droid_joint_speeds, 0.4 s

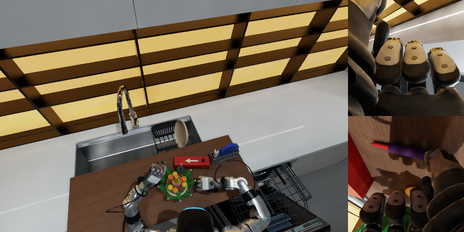R joints -40 -59 31 -3 -46 -61 7, 250 -77 51, 7 12 -99, 2 -99 -12, 25, tips 13 -87 144, 10 -124 142, 12 -90 92, 28 -90 92, 44 -95 87. L joints -14 26 33 -34 88 -46 19, 298 136 253, 99 -11 -10, -2 -74 67, 19, tips -6 97 134, -8 128 133, 0 97 84, 14 99 85, 28 102 82. Camera -56 61 1038, 63 1 -78, 1 -100 -1

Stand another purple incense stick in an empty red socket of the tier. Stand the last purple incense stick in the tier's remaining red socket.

[0.00, 0.01, 0.00, 0.00, 0.00, 0.01, 0.00, 0.68, 0.000, 0.000, 0.000, 0.000, 0.000, 0.000, 0.000, 0.000, 0.000, 0.000, 0.000, 0.000, 0.000, 0.000, 0.000, 0.81, -0.12, 0.39, -0.27, -0.66, -0.11, -0.01, 0.75, 0.000, 0.000, 0.000, 0.000, 0.000, 0.000, 0.000, 0.000, 0.000, 0.000, 0.000, 0.000, 0.000, 0.000, 0.000]
